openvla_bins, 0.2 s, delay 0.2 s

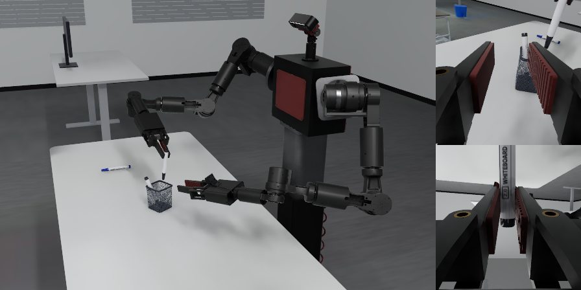R -199 32 1804, 43 66 -62, 87 -12 48, 13. L -113 142 1659, -79 -5 61, 58 -39 71, 31. Camera 875, 0 -94 -34

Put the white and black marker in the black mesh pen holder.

124 148 139 128 128 128 0 128 128 128 128 128 128 96
